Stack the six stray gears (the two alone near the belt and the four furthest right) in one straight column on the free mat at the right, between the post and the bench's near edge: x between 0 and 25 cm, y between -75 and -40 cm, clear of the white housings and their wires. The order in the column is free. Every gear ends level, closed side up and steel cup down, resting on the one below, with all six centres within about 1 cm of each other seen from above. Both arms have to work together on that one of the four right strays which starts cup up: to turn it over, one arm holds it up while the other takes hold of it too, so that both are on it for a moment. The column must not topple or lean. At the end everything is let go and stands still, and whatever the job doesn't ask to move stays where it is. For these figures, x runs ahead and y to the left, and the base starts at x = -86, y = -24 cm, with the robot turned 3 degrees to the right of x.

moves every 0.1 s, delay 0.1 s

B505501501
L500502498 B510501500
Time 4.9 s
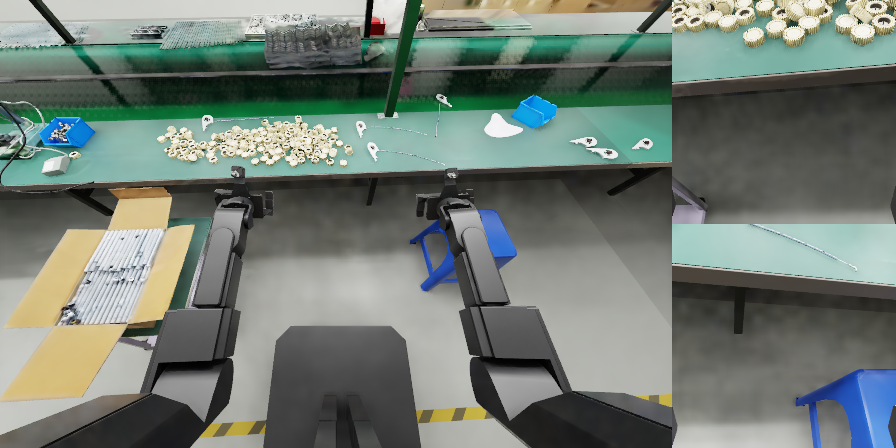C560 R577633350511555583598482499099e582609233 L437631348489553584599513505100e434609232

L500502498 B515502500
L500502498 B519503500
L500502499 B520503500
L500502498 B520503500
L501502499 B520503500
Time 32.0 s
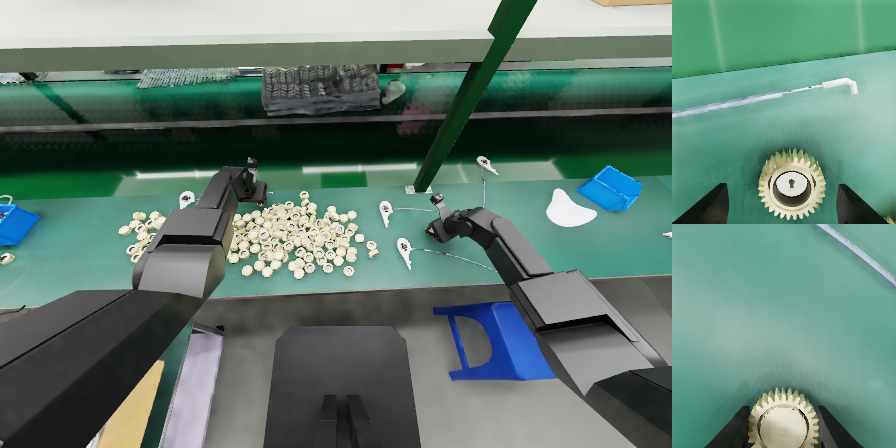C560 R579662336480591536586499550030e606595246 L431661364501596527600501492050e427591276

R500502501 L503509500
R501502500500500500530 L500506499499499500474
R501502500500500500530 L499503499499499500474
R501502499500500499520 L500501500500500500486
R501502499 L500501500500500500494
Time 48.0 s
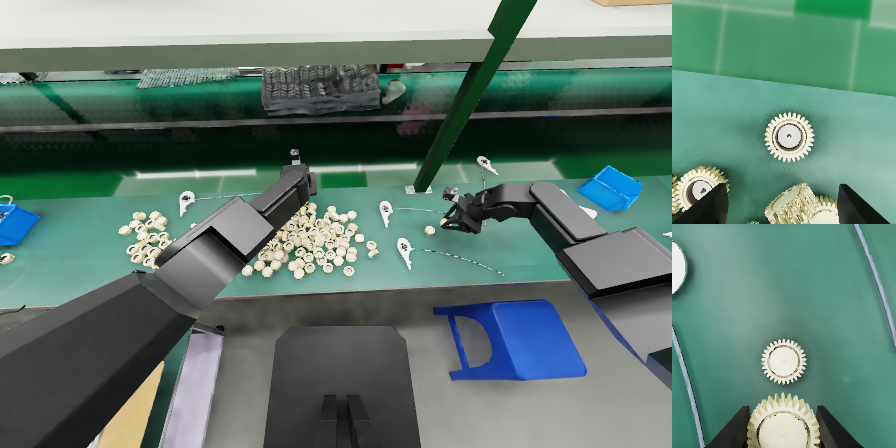C560 R584647333463591518542499591030e620578258 L470651366492590542599501517050e437588284

R497499503 L500496505
R496499503 L501495505
R497499502500500500490 L501495505
L501495505
R500500500500500500504 L501496504
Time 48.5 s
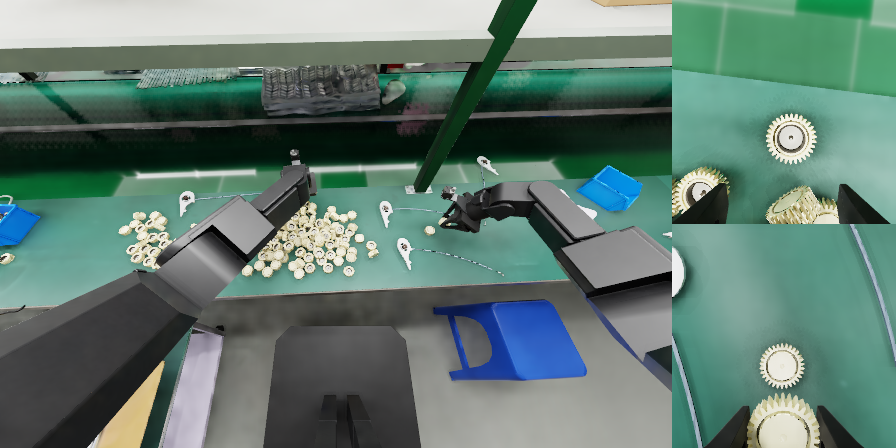C560 R583647334463591518542499591030e620578258 L470650367492590543598500517050e437587284

L501499501
hold
R500500501500500500490
R500499501
R500500500500500500504
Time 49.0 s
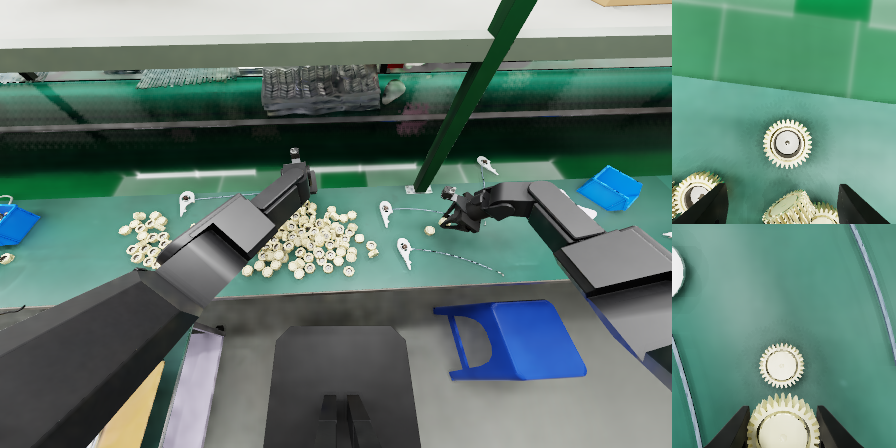C560 R583647334463591518542499591030e620578258 L471650367492590543598500518050e437587285

hold
hold
R498502500500500500490
R495504500
R492510501500500500504
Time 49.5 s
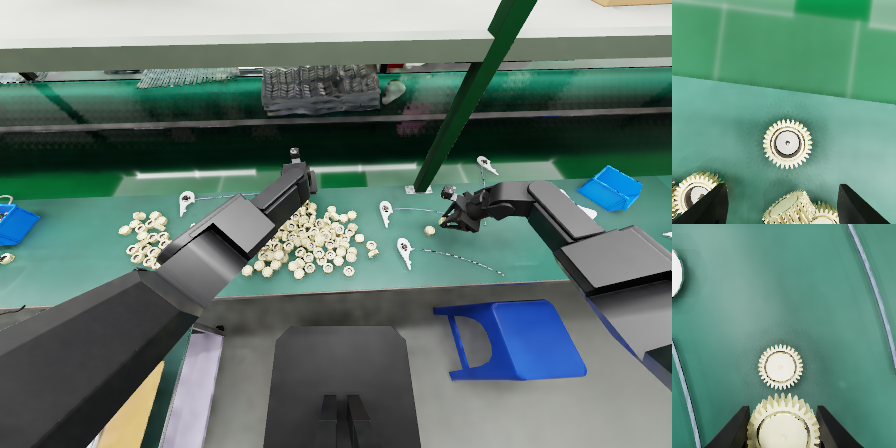C560 R582647334463591518542499591030e619579259 L471650367492590543598500518050e437587285

R490516502
R492518501
R495514502499500500490
R499511502
R501508502500501499504
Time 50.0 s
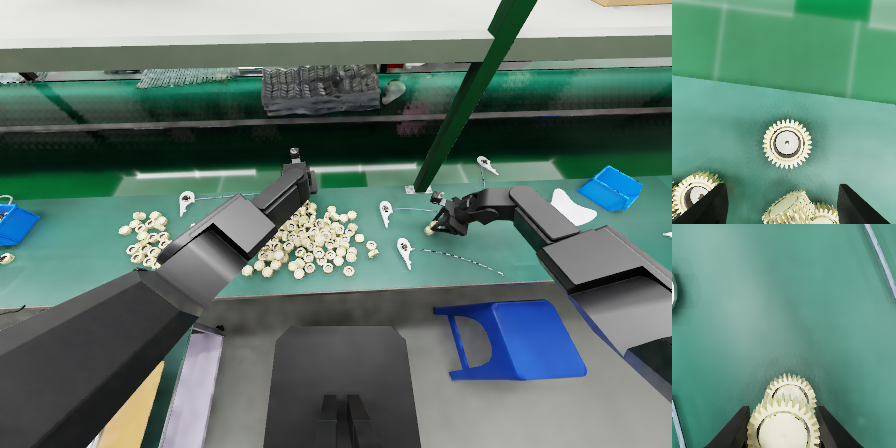C560 R579654335462591518542499591030e615581261 L471650367493590543598500518050e437587285

R499507501
R499507501
R499508501499500500490
R500506502
R500505502500500500504
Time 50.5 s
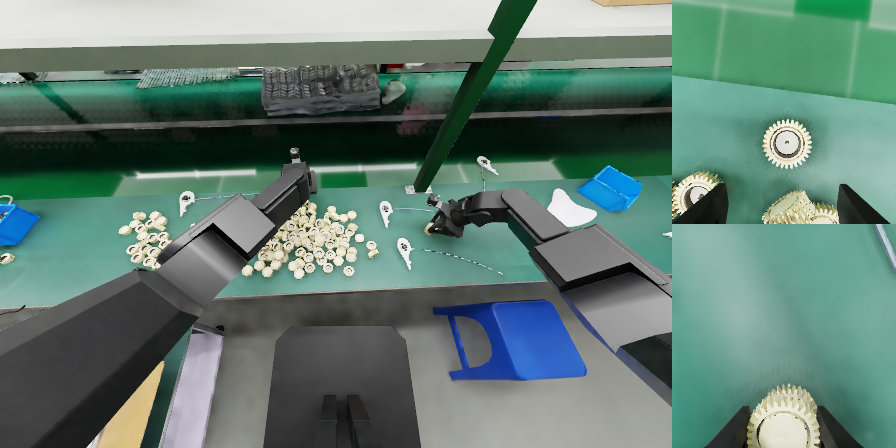C560 R578658335462591518542500591030e614582262 L471650367493590543598500518050e437587285

R500504501
R501503500
R501500501500500499490
R501499501
R501499502501500500504
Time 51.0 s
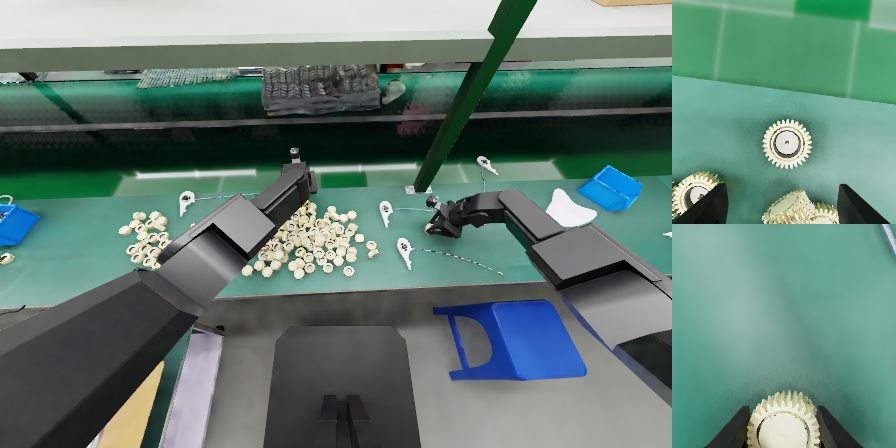C560 R577659335462591517542500591030e613582263 L471650367493590543598500518050e437587285

R500499502
hold
R501499500500500499490
hold
R499499501500500501504
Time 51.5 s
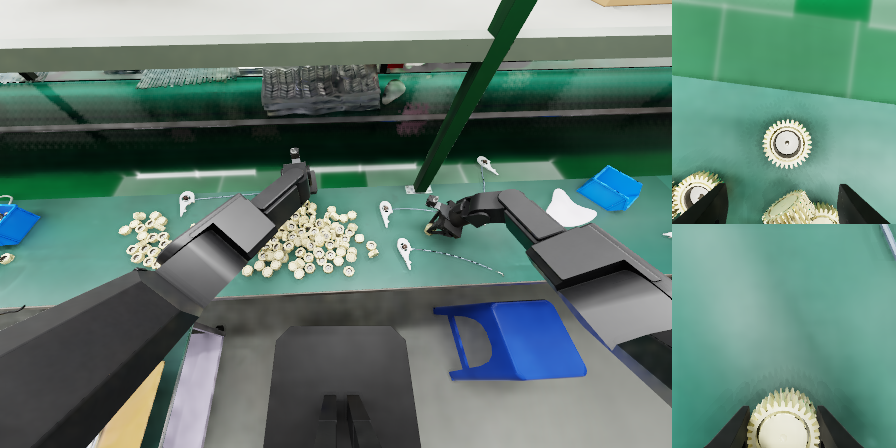C560 R578659335463591518542500591030e613582263 L471650367493590543598500518050e437587285

hold
hold
R500502499500500500490
R499504499
R500505498499500499504
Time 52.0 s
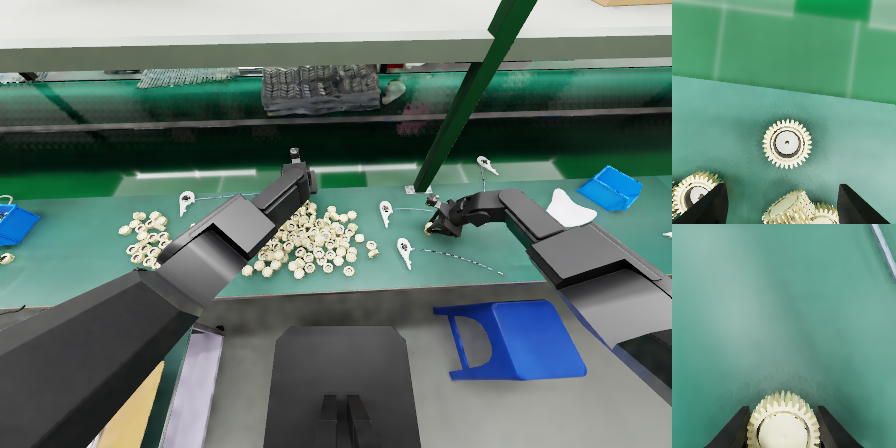C560 R577659336462591518542499591030e613581264 L471650367493590543598500518050e437587285

R500503499499500500531
R500501500500500500531
R501500500500500499520
hold
hold
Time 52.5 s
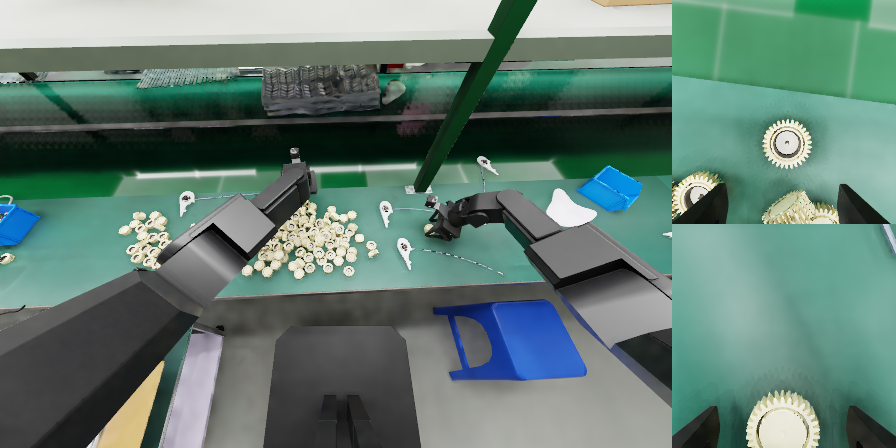C560 R577660336463591518542500591059e613582264 L471650367493590543598500518050e437587285

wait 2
R501496500
R501492499
R501484499
R499477500
R493475498502501501490
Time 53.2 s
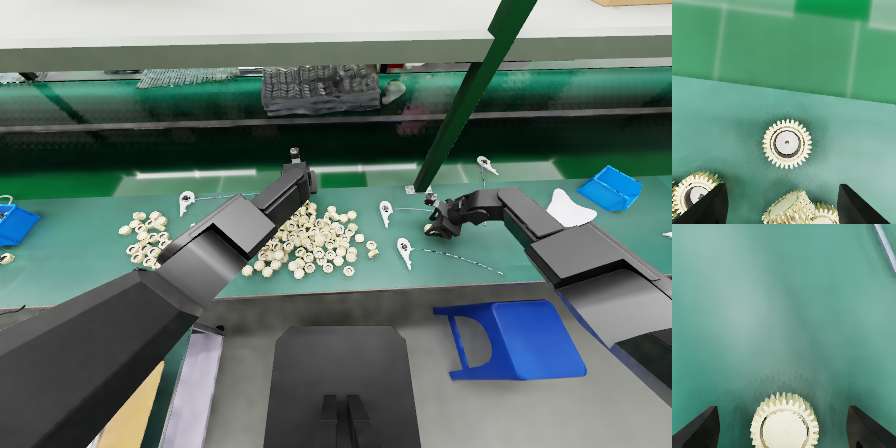C560 R575655337463591517542500591059e613582262 L471650367493590543598500518050e437587285

R490476492501503500490
R478483487500503501495
R468487488501503501500
R469491489501503502500
R460494488501502504500
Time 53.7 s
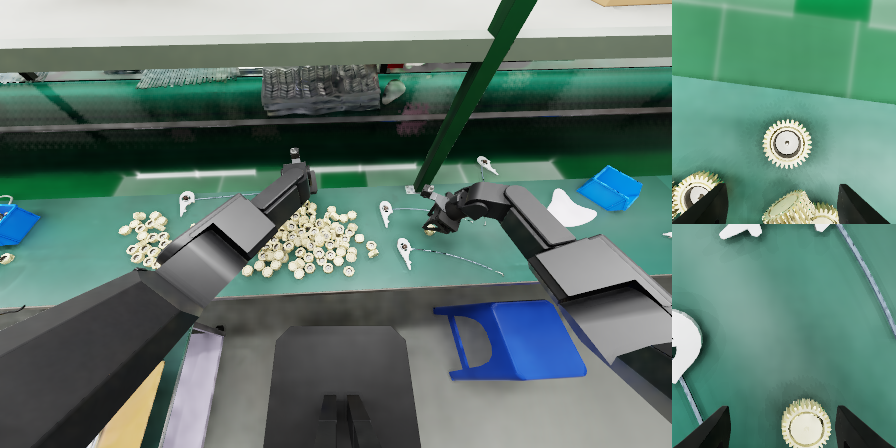C560 R567647334466592520549499587049e612586257 L471650367493590543598500518050e437587285

R461495487500503502500
R459495486500503502500
R471496490
R473496490501502502500
R472497489500505500500
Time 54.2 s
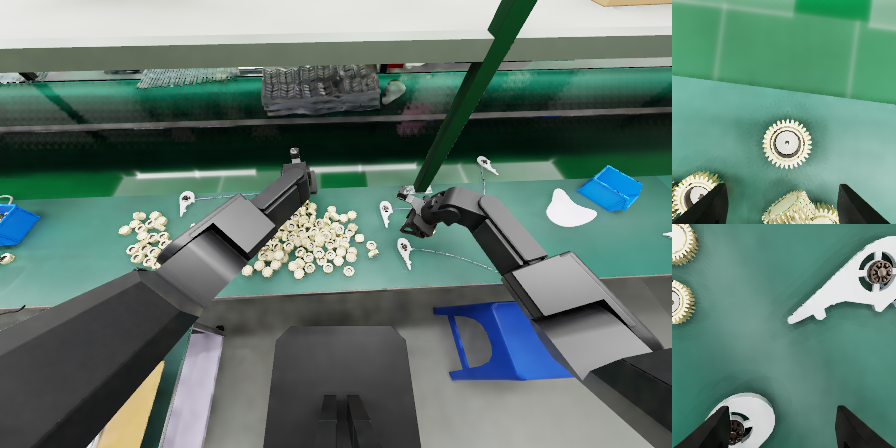C560 R553645331467592523555499584049e604594253 L471650367493590543598500518050e437587285

R460496485500503502500
R468497488500500503500
R474497490501501501500
R473499489500504499500
R462499484499503502500
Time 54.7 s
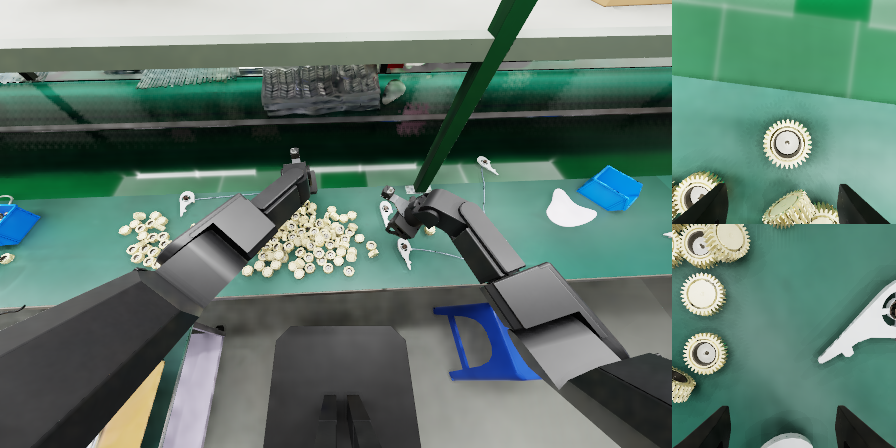C560 R540643329470592526562497579049e597599251 L471650367493590543598500518050e437587285

R460503485499501503500
R473506489500501501500
R482508491499502500500
R486507491
R488509493
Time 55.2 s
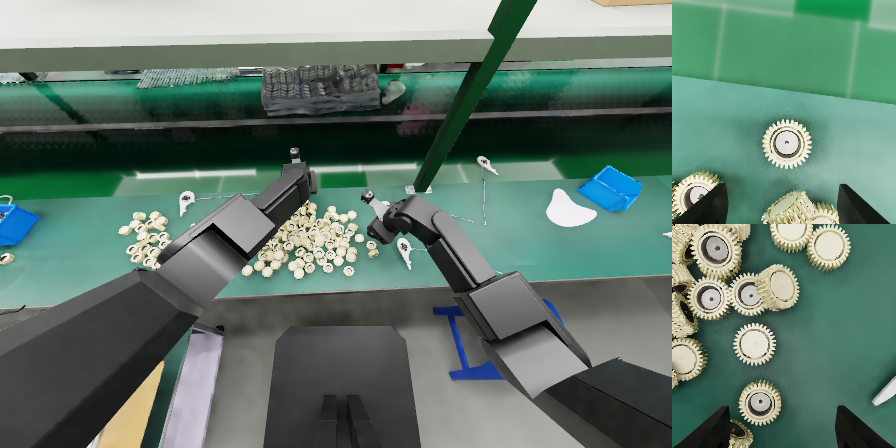C560 R527644326469591528564498577049e588604249 L471650367493590543598500518050e437587285

R494512495
R496512495
R496513495
R497512496
R497512496
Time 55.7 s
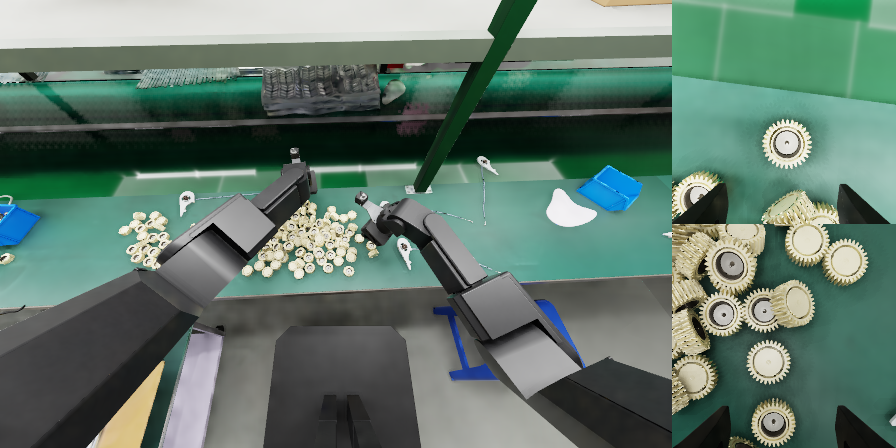C560 R524647326468591528563498577049e586605249 L471650367493590543598500518050e437587285

R498512497
R499510497
R499507497
R500505496
R500504496
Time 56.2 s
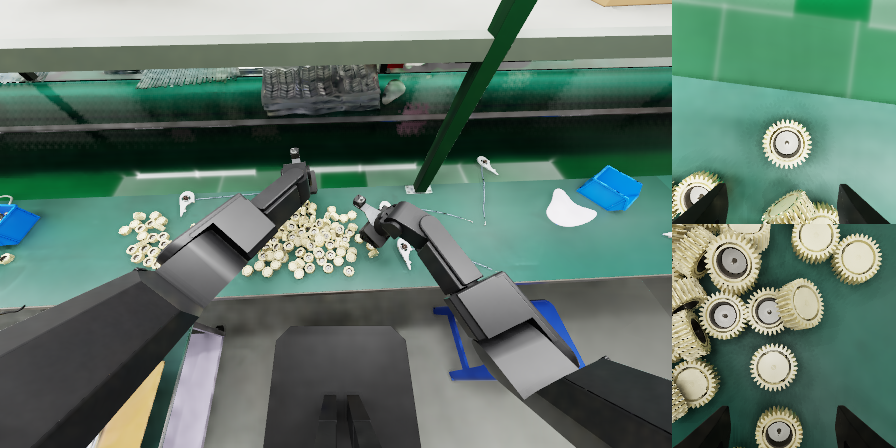C560 R524650326469591527563499577049e585605249 L471650367493590543598500518050e437587285

R500504497
R500503497
R500503497
R500502498
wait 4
R499502499
R498504499
R496509500
R494513500500501500500
R495515501
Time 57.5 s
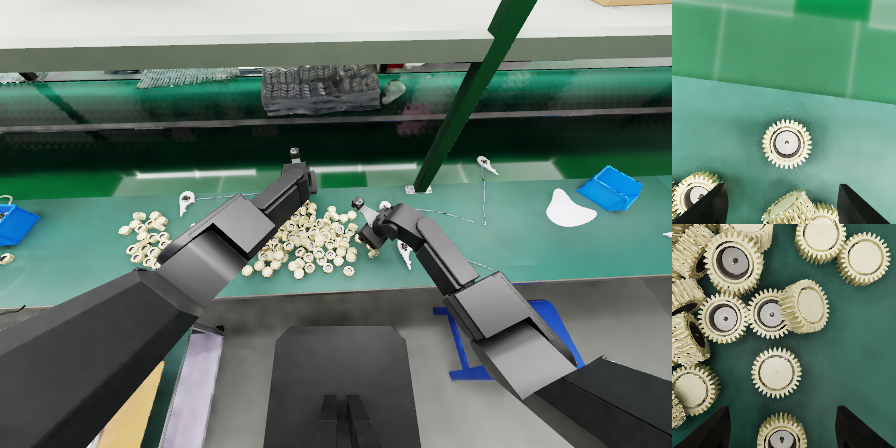C560 R522653326469591528564498577049e584605250 L471650367493590543598500518050e437587285

R495512501
R499510502
R499506502
R499505503
R498504504
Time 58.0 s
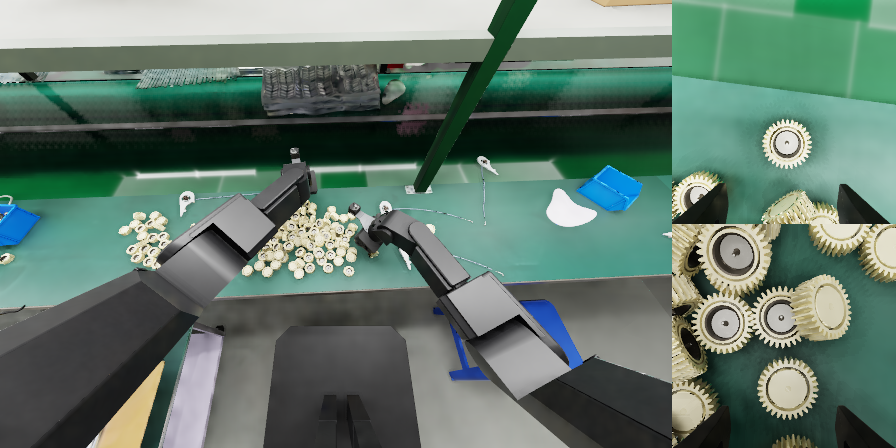C560 R521658325469591527564499577049e582606250 L471650367493590543598500518050e437587285

R498505505
R499501506
R499499506
R500497507
R500497507
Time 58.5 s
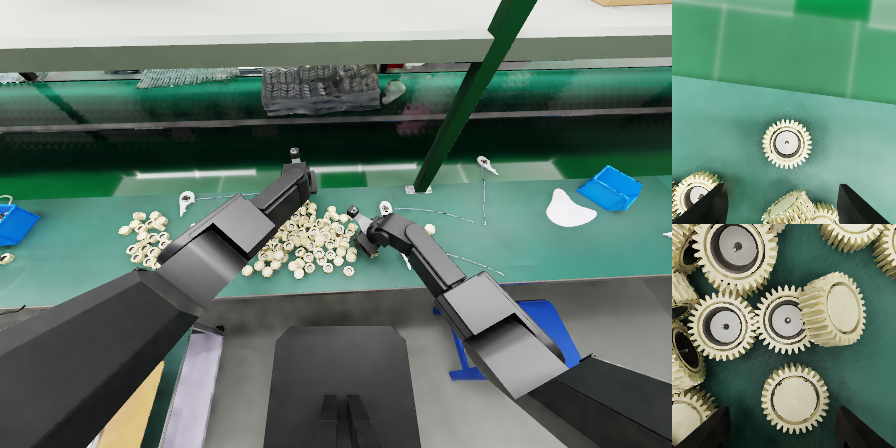C560 R520661325469591526564500577049e581606250 L471650367493590543598500518050e437587285

R500496506
R500495506
R499495506
R499495506
R500496505
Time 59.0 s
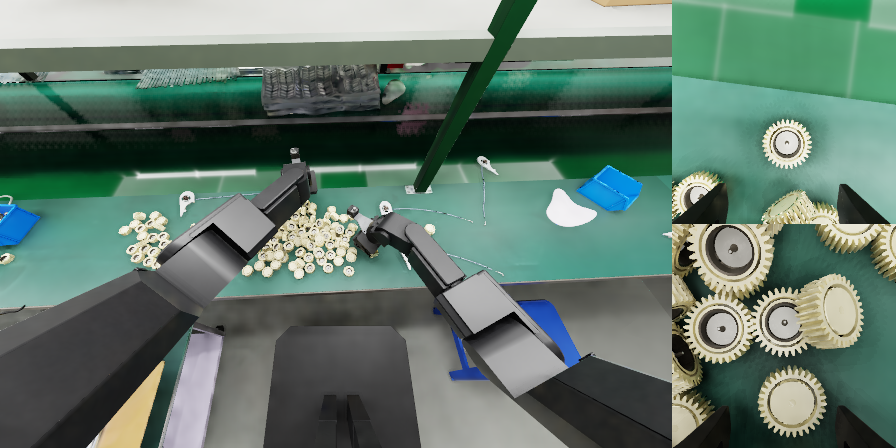C560 R520661326469591527564499577049e581606251 L471650367493590543598500518050e437587285

R500498502
hold
hold
R500503502
R499507504
R499509503
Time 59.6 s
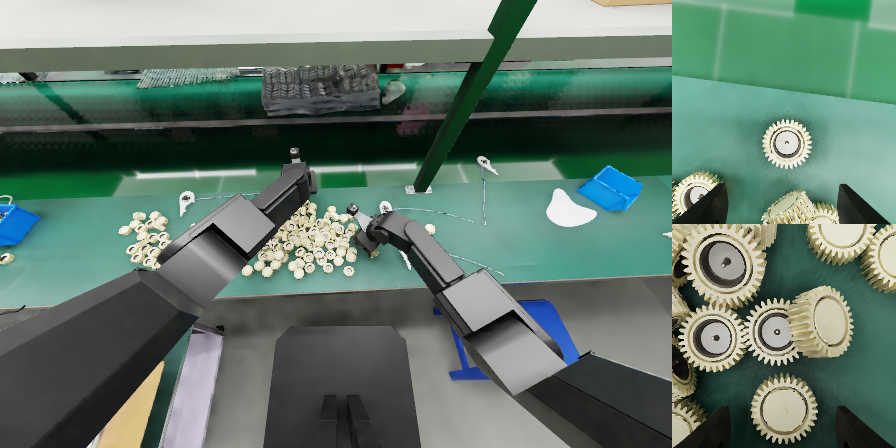C560 R520661328469591528564499577049e581606252 L471650367493590543598500518050e437587285

R498508502
R499505500499500500474
R499503500499500500474
R500501500500500500486
R500500500500500501493
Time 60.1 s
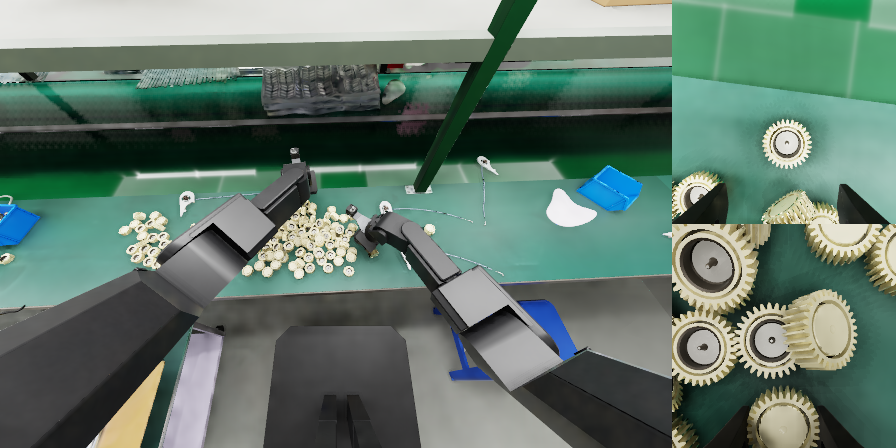C560 R519664328469591527564499577030e580605253 L471650367493590543598500518050e437587285

R500500500500500500493
R500500500500500500493
R500499500
R501497499
R502493499
R504489499
R505483499
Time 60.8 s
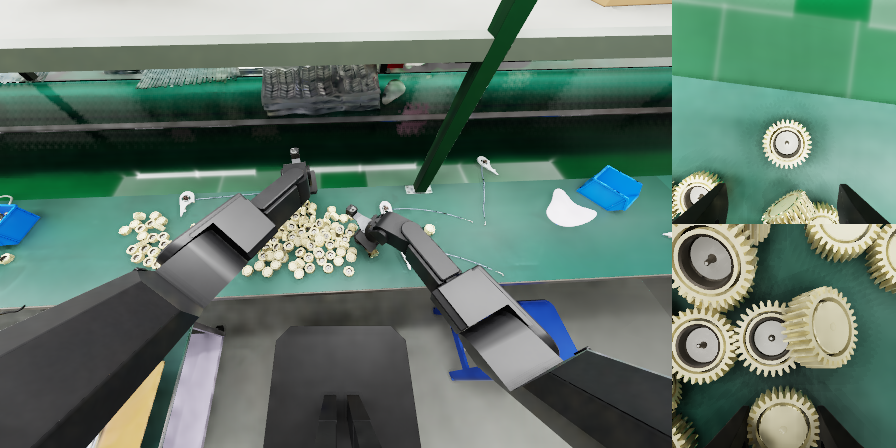C560 R519663328469592526564499577030e580605253 L471650367493590543598500518050e437587285

R503477500
R510473501
R516472501
R528476502
R535480501
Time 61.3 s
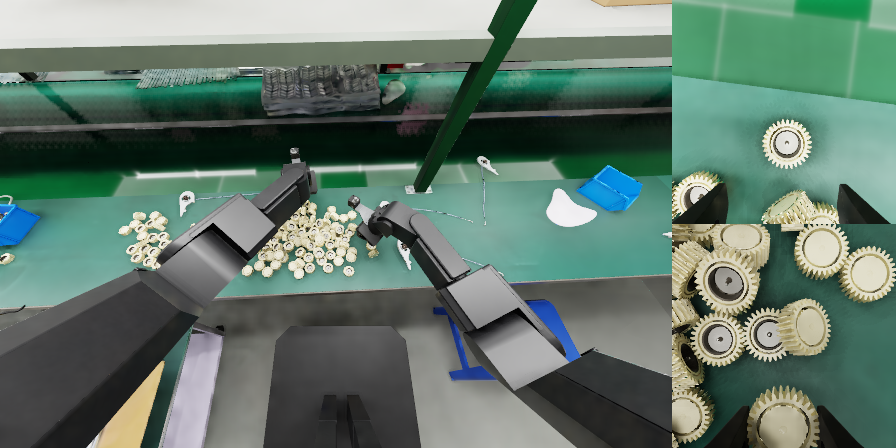C560 R522651329468591526563500577030e584604252 L471650367493590543598500518050e437587285

R531488500
R532491500
R532492497
R543492499500501499504
R547494500500501499490
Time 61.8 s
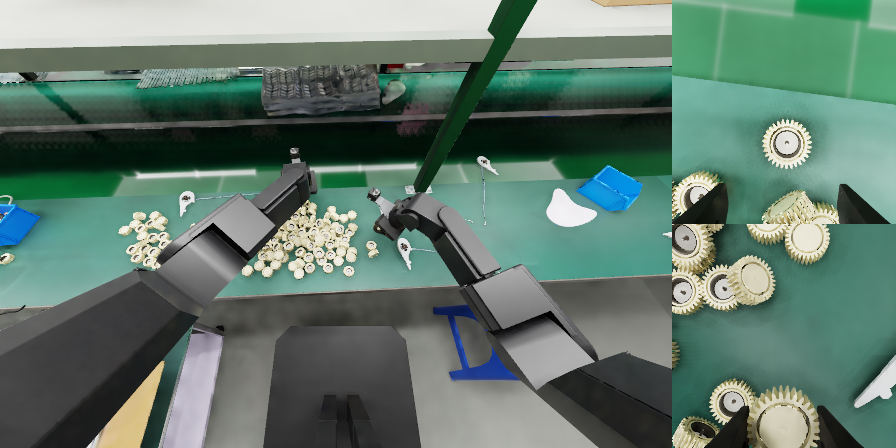C560 R537646330468591527564500577030e593601251 L471650367493590543598500518050e437587285

R543493499
R542493499500501499504
R543493500
R543493501
R544493502500501499490
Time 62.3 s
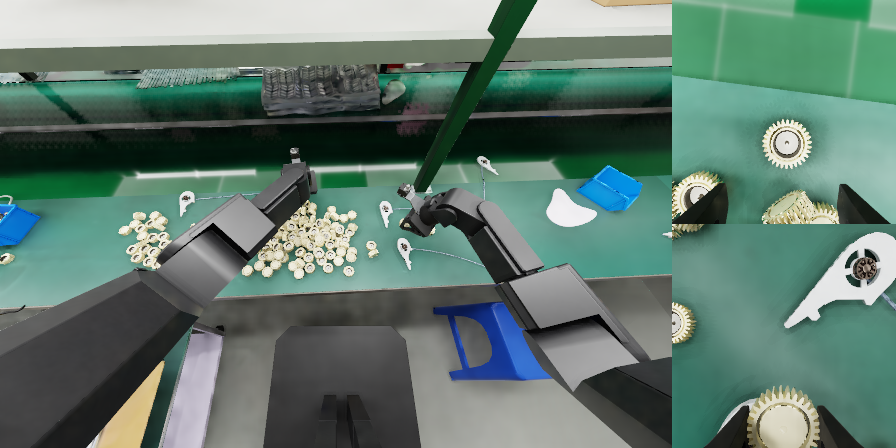C560 R555642331467591527563500578030e605595249 L471650367493590543598500518050e437587285

R545493501
R546494502499502499504
R543492504
R530494505500502499490
R525497504
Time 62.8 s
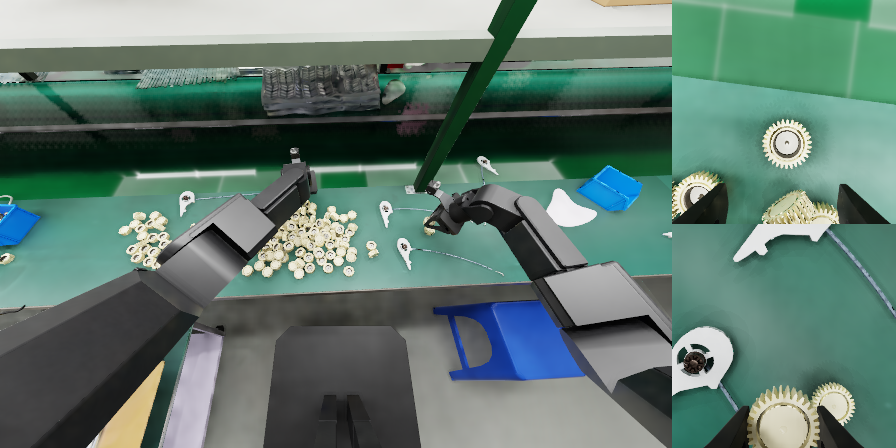C560 R572640331468591526563500577030e614589247 L471650367493590543598500518050e437587285

R521499503501501500504
R525499503
R525498504
R518501504500501499490
R513503504
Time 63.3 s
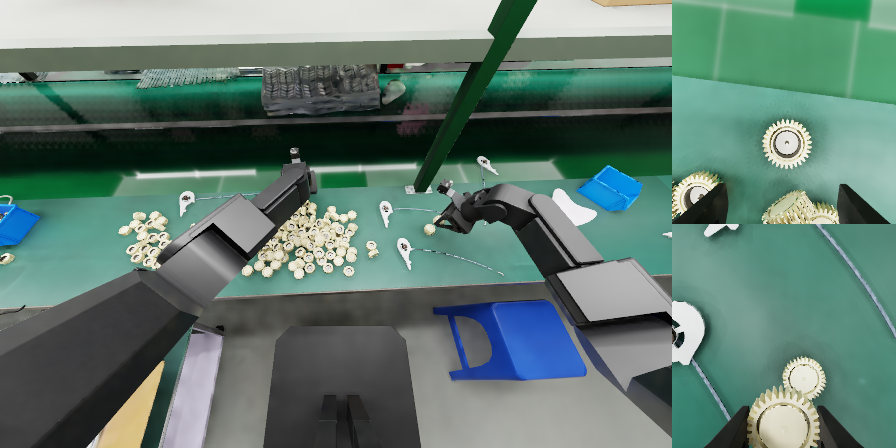C560 R578641332467591526563501578030e616587248 L471650367493590543598500518050e437587285

R512505503500501499504
R510505502
R508505502500501499490
R505505502
R504503502500501499504
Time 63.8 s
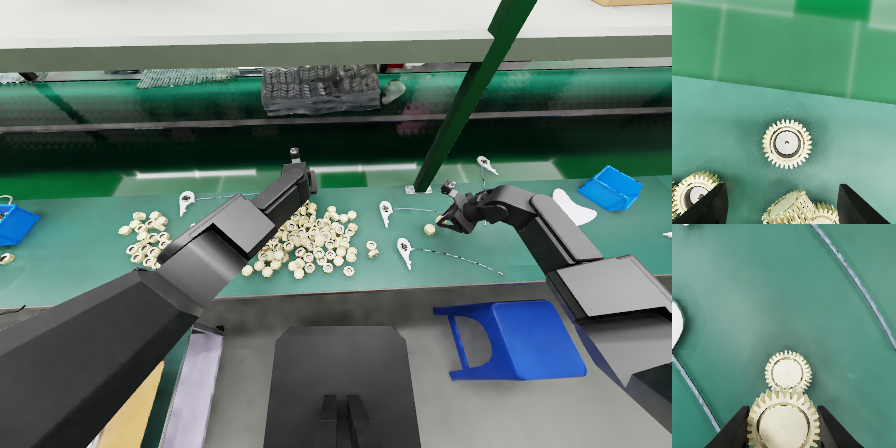C560 R580644333468591527564500577030e617586248 L471650367493590543598500518050e437587285

R504501501
R503499500
R502499500500500499490
R502499500
R502499501500500499504
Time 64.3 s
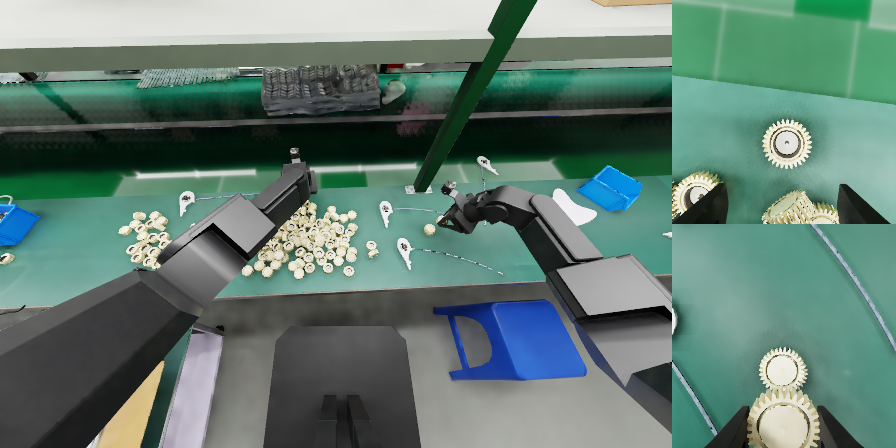C560 R581644333468591527564500576030e617586249 L471650367493590543598500518050e438587285

hold
R500501501 L500501501497499500500
R499504500500500500490 L500502503495497500500
R497511501 L501504507491495499500
R495516502500500500504 L503504511489494498500
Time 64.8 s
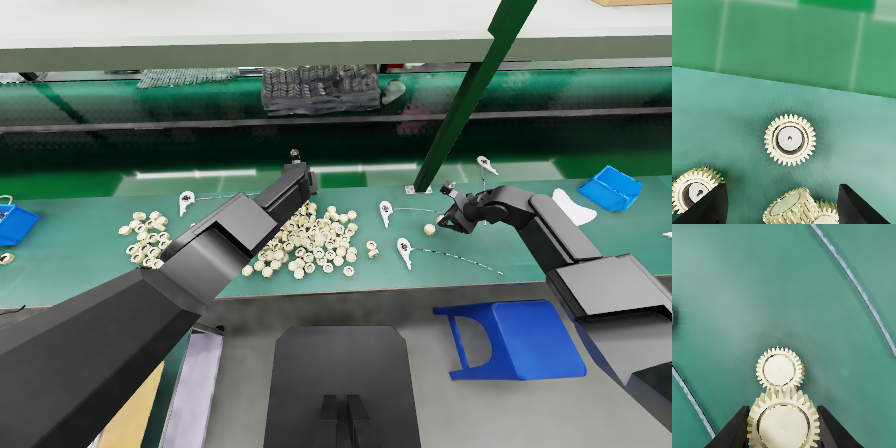C560 R582646334470591528564498577030e616586249 L471652367492593535598500520050e440585287

R492518502 L499506512492494499500
R492517502499500501490 L496510508495495499500
R495514502 L493513502495496500500
R496508501499500501504 L493508501496497501500
R496507500 L497502504
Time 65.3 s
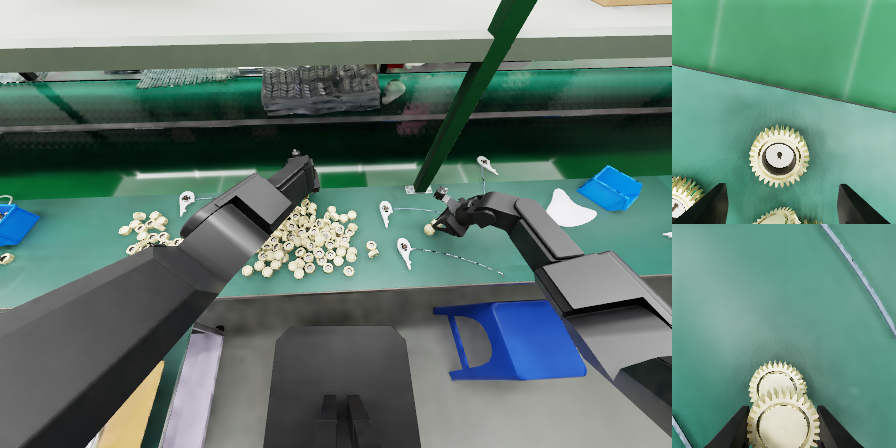C560 R580652335469591527564499577030e614587251 L471657369491596525596502526050e448580294

R496507501499500501490 L500501506
R495508501 L500504505
R495508501500500500504 L499505504
R496506500 L498501503
R496505499499500501490 L498500502
